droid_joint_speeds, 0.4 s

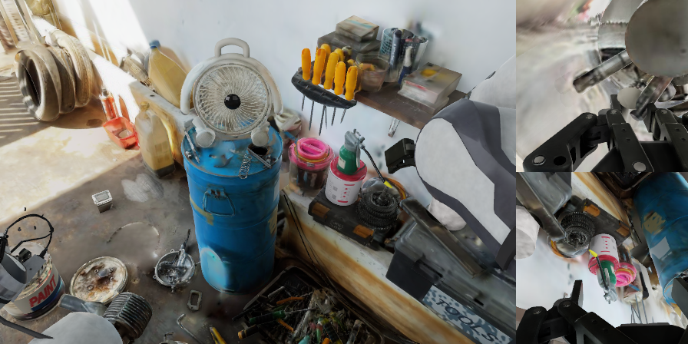R joints -2 -63 -9 -161 -2 127 -9, 351 -300 739, 49 3 -87, -2 100 2, 88. L joints 58 85 -19 -74 6 179 -10, 558 725 108, 44 11 -89, -81 49 -34, 26. Camera -110 5 1150, 74 -4 -67, -3 -100 2

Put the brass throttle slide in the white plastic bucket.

[0.00, 0.00, 0.00, 0.00, 0.00, 0.00, 0.00, 0.00, 0.00, 0.00, 0.01, -0.01, 0.04, 0.02, -0.04, 1.00]
